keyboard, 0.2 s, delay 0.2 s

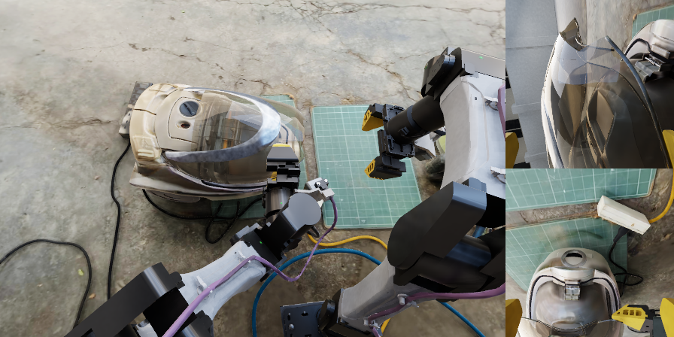R 251 546 260, -29 96 3, -8 1 -100, 92. L 57 572 238, 3 28 96, -1 96 -28, 93. Camera 823, 0 93 37, 100 0 0

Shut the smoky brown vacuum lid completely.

R> a1 r2 w1 L> d1 f19 s1 j4
